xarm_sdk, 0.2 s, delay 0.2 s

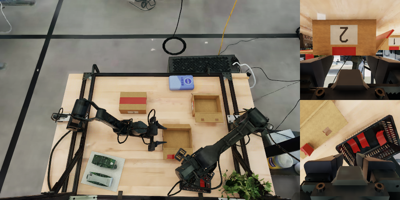R -224 -161 124, -8 2 -100, -61 -79 3, 23. L -58 -41 73, -3 -93 -36, 100 -3 0, 68. Camera -290 16 1059, 41 2 -91, 1 -100 -2
right.set_servo_cartesian([-223.9, -160.8, 124.0, 178.1, 4.5, -37.7])
right.set_gripper_position(245)
left.set_servo_cartesian([-57.5, -40.7, 73.4, -179.8, 68.9, 88.4])
left.set_gripper_position(723)

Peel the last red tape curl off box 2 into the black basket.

right.set_servo_cartesian([-170.2, -96.4, 126.9, 179.7, 7.6, -3.8])
right.set_gripper_position(257)
left.set_servo_cartesian([-57.4, -40.7, 73.4, -179.8, 68.8, 88.4])
left.set_gripper_position(721)
